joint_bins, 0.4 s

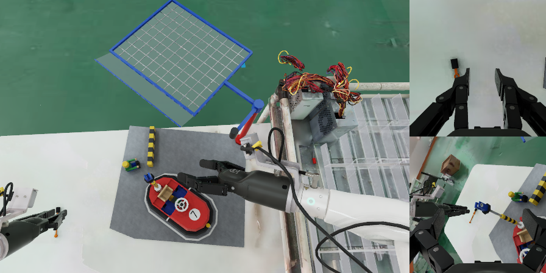R joints 101 -62 -76 30 -34 -67 49, 579 43 331, 28 88 -38, 50 -47 -73, 98. L joints -113 36 119 -64 71 35 -87, 477 449 95, 35 -4 -94, -1 -100 4, 34. Camera 447 23 918, 34 -3 -94, 3 -100 4

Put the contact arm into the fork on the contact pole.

128 128 128 128 128 128 128 251 145 127 124 143 119 118 128 88
